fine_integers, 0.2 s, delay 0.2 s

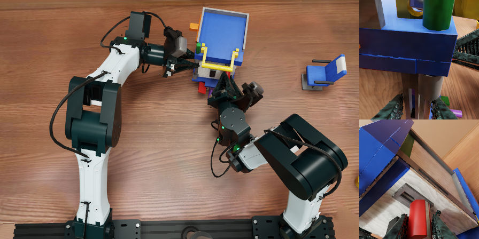R 403 -97 126, 99 -5 -9, -10 -69 -72, 18. L 455 -11 134, -7 -97 -24, -100 7 -1, 22. Camera 18 46 899, 33 -1 -95, -3 -100 0
40305,-9661,12627,-18314,8367,-17002,1751,45546,-1134,13422,13223,-14287,10448,2158

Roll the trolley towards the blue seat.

40424,-9642,12664,-18318,8406,-17031,3845,45546,-1134,13422,13223,-14288,10448,1950
